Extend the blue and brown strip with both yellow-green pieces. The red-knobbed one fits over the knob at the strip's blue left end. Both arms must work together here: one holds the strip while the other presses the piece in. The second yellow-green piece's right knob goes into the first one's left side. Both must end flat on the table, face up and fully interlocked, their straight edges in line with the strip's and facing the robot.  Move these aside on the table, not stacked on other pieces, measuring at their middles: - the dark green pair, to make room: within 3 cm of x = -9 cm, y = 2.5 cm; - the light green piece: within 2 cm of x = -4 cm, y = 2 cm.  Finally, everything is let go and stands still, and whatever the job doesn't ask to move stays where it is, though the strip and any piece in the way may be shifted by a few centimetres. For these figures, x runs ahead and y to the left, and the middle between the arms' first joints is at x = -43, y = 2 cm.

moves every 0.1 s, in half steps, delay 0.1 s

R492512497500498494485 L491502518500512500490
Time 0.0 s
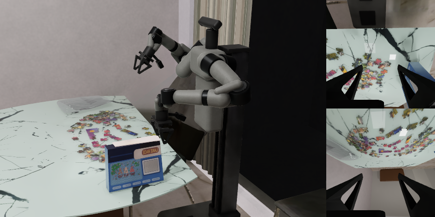C519 R464623743445581481531498405089e534620809 L498675640499600501534501406089e571609602

R488524493500496489485 L478502530500524500490
R477540492500496483478 L466508553500540500485
R472550488499494478486 L455510565499548502491e415540522
R467564486501492475478 L447512583501558504485e395528532
R465570485499492472486 L435510585500564506490
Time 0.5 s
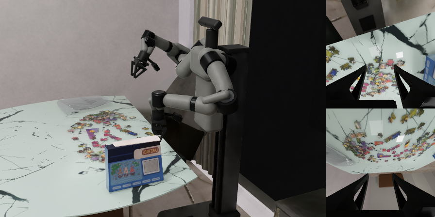C519 R458634741459589479533493406052e527616809 L493680655502600502497502400064e556618608

R461580484500490470478 L430516592500568506484
R459586483501490468486 L435524598499572504490
R458592481502490467478 L436528600499570504488e375508586
R458592481502488467486 L435526598499568504494e382468585
R460594481502488467478 L443520592501562503500
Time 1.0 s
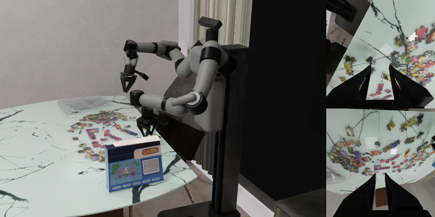C519 R447656738487596477536483408014e509606803 L479688678501600501443501418042e530622623

R462596482502490467486e398414435 L447522583499562502500e422466580
R466596481502490467500e396420417 L450528573497558501500e431458577
R456574482503488474500e402448396 L454526573498554499500e433436580
R449558475501490479500 L461518556501540503500e447440564
R476580485503490475500 L468506531501524504500e468452542
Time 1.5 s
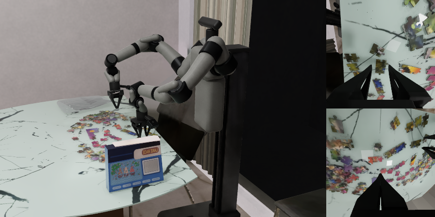C519 R435676734512596477537474411000e488595785 L473695692502600501417502444042e517615635

R495578492503492475500 L481504506499506504500
R493560491502494482500e458510410 L491510495
R493528489501496492500 L499510497
R493506491 L495506502e491470512
R499498497 L495502502e491468512
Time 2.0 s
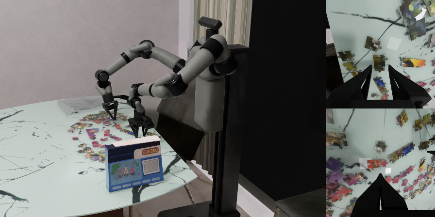C519 R434689733527594479537470412000e478599768 L472698693502600501416502446042e513610640

R497498497 L489494496
R499498497 L485494499
L487496500
L494500498
L496500499
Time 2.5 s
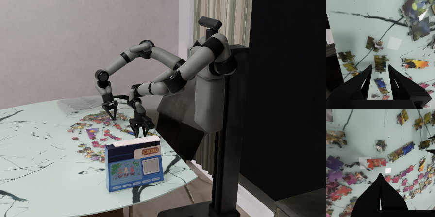C519 R434689733526594479537470412000e478598767 L472697692501600500416501446042e512607641

hold
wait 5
L502504501
L504508499
L504510501
L502510501e493474512
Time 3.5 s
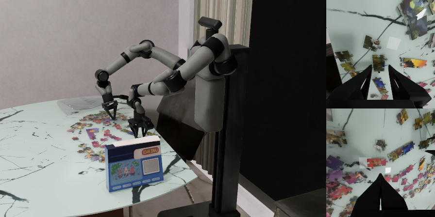C519 R434688733526594479537470412000e478598768 L471697692500600500416500446042e512606641

L504510501e493470514
L499502497
L499502497
L504504501
L504504501
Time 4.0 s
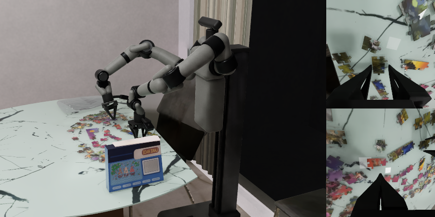C519 R434688733526594479537470412000e478598768 L471699692500600500416500446042e511603643

L504502501e498490506
Le498490506
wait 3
L501502498
L500504500
L500504500500500500481
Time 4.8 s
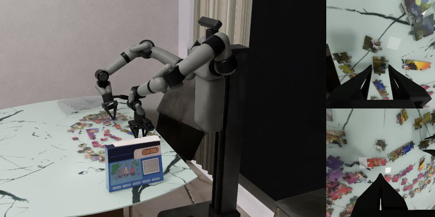C519 R434688733526594479537470412000e478598768 L471699692500600500416500446042e511602644

L502502501500500500481
L502502501500500500491
L502502501500500500494
L502502501500500500494
L502502501500500500494
L502502501500500500504
hold
L502494501
L502488501
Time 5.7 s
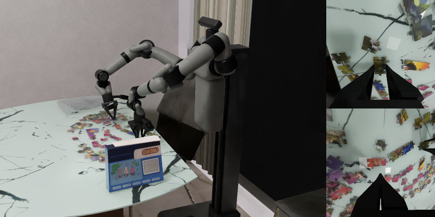C519 R434688733526594479537470412000e478598768 L471699692500600500416500446029e511601643

L504478482
L508472467e512458479
L509470441500502500500e520448469
L512472432
L510480442
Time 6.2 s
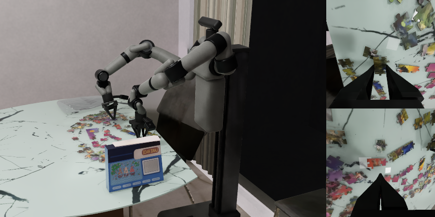C519 R434688733526594479537470412000e478598768 L473695683500600500415500447029e514595639

L508488450
L505502474
L500510494e497490508
L501512504e492490516
L499508504
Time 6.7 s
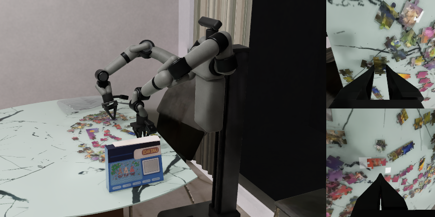C519 R434688733526594479537470412000e478598768 L476697676500600499415500447029e516592635

L493500502
L495500502
hold
hold
hold
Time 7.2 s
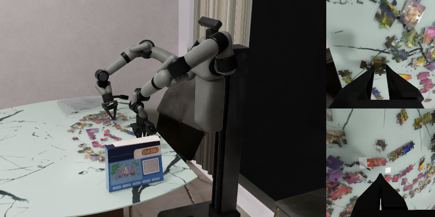C519 R434688733526594479537470412000e478598768 L474697676500600500415499447029e516592637

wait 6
L502506501
L502514501
L502514501
L503514499
L501508498
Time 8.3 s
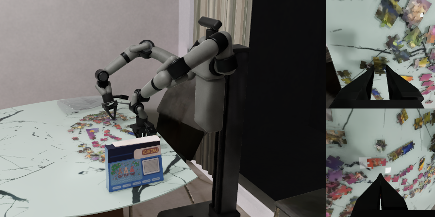C519 R434688733526594478537470412000e478598768 L475698677500600501416501446029e515592637

L499506497e496492511
L501504496498502499514e496488511
L501498498498500499507
hold
hold
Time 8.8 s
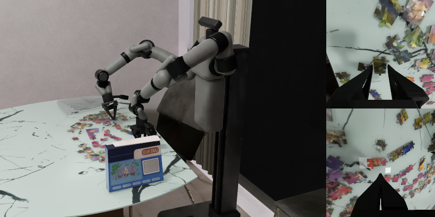C519 R434688733526594478537470412000e478598768 L474699677500600500415500447036e515592638

hold
hold
hold
L500494500
L501486498
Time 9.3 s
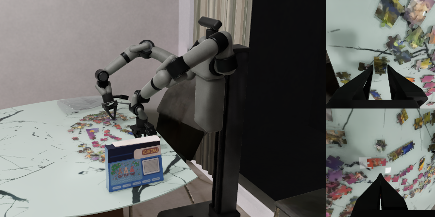C519 R434688733526594478537470412000e478598768 L475699677500600500415501447036e515592638

L508478520499494502500
L521474542500490500500
L532474571500486500504
L539476586500482500500
L544484597502480501505
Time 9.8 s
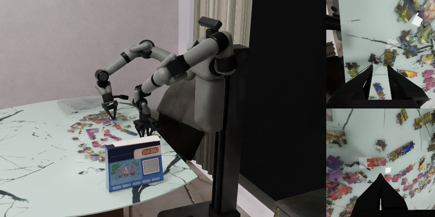C519 R434688733526594478537470412000e478598768 L480693688499600499423499437039e514590639

L546492596501480498500
L537500579500484500500
L526506569501488503500
L516514538
L509520510
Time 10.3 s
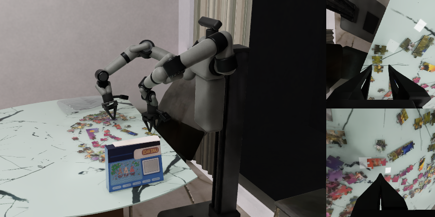C519 R434688733526594478537470412000e478598768 L488693706500600500432500427041e511593644

L502518501
L496516499e499520496
L494512498e501518496
L497510497
L493504495
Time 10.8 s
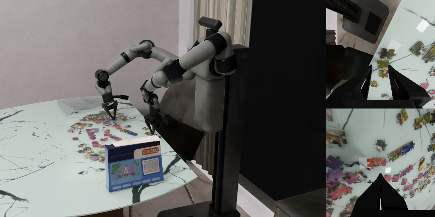C519 R434688733526594478537470412000e478598768 L490697707502600501432502427041e511596644

L489502494
L491500495
L491500495
L491500495
L493500495
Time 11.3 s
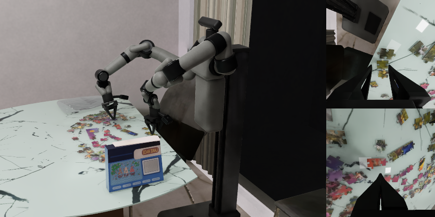C519 R434688733526594478537470412000e478598768 L489697707500600501432501427041e511596644

L497500497
hold
hold
L497504497
L496508494
L499510497
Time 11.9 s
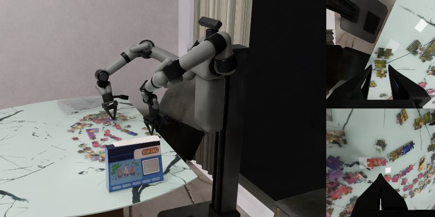C519 R434688733526594478537470412000e478598768 L488698705499600500432499427041e511597644

L504510501
L505508504
L507508505
L507506505
L506506506
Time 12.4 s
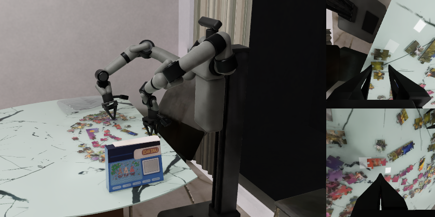C519 R434688733526594478537470412000e478598768 L487699704499600499432499427041e511598644

L506504506
L506502506
L506502506
L506502506
L504502506
L502500505
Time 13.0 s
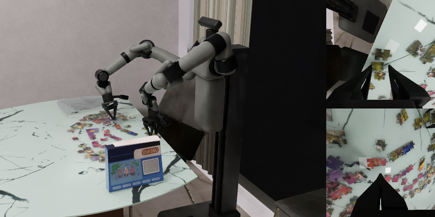C519 R434688733526594478537470412000e478598768 L487699705499600500432500427041e511598644

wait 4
L502494501
L500486500
L505476504500502500500
L510468508
L511482506
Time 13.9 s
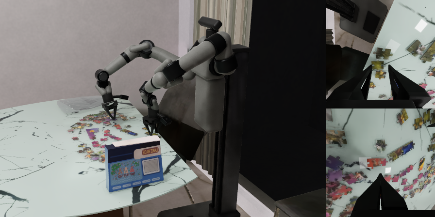C519 R434688733526594478537470412000e478598768 L489697706500600501431501427041e511597644

L500498500
L497504497
L498506499
L497504497
L497502497
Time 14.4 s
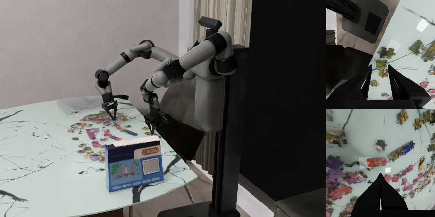C519 R434688733526594478537470412000e478598768 L490696707501600501431501427041e511596644

L496500499
L496498499
L496498499
L496500499
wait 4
L498506499
L496510501
L497512501
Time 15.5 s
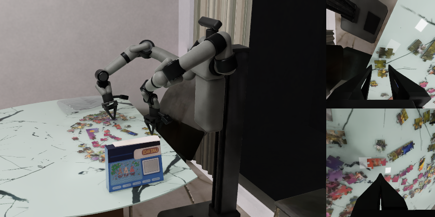C519 R434688733526594478537470412000e478598768 L489697706499600500431500427041e511596644

L501510503
L501508503
L502508501
L502508501
L504506501
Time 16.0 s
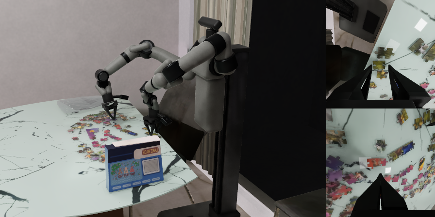C519 R434688733526594478537470412000e478598768 L488699707499600500431499428041e511598645

L504504501
L504502499
L504504499
hold
hold
hold
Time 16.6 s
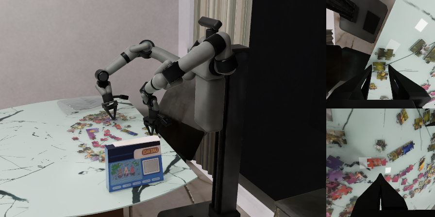C519 R434688733526594478537470412000e478598768 L488699707500600500431500427041e511598645

hold
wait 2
L500500500500500500482
L500500500500500500482
L500500500500500500490
L500500500500500500495
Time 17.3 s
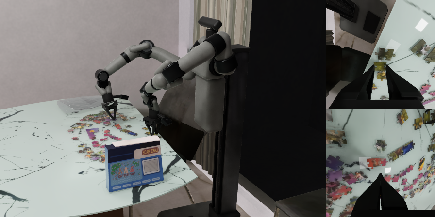C519 R434688733526594478537470412000e478598768 L488699707500600500431500428028e511598645

L500500500500500500495
L500500500500500500495
L500500500500500500505
hold
L500494500
L500486500
L488480485500494500500
L474476467500486500500
L458474444501478498500
L446472431501474498500
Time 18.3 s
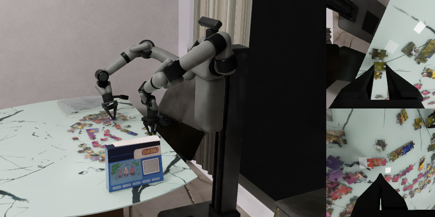C519 R434688733526594478537470412000e478598768 L485696701500600500436500423028e512596642

L437478415500470500500
L435482408500468500500
L440488414500470500500
L442492419500472500500e511510476
L454498439500478500500e506518483
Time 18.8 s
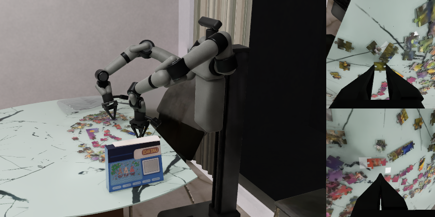C519 R434688733526594478537470412000e478598768 L468693681499600500458500409028e515593637

L467506450500482500500
L489514472499490497500
L498518493
L499514502
L498510506
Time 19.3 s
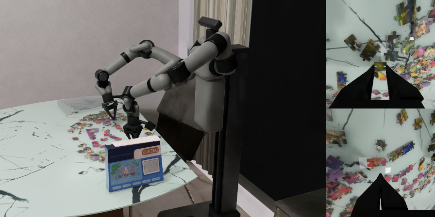C519 R434688733526594478537470412000e478598768 L464696674500600499466499406028e516596635

L497506503
L496502501
L497498503
L497498503
L497498503
L497498503
L497496501
hold
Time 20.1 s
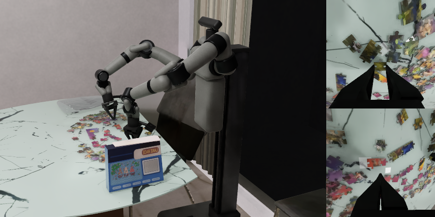C519 R434688733526594478537470412000e478598768 L464697674500600499466499406028e515598636

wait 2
L497506503
L496512505
L499514504
L501510503
L500506500
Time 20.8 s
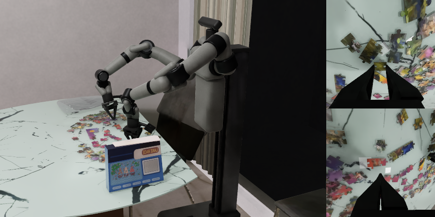C519 R434688733526594478537470412000e478598768 L464699675500600499465499406028e515599636

L501506498
L501504498502500501514
L501502498500500500508
hold
hold
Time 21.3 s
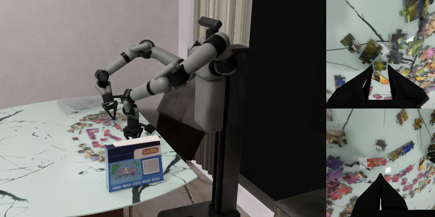C519 R434688733526594478537470412000e478598768 L464699675500600500465500406037e515599636

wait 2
L500492500
L500486500
L505482521
L511480540
L517480576502504501500
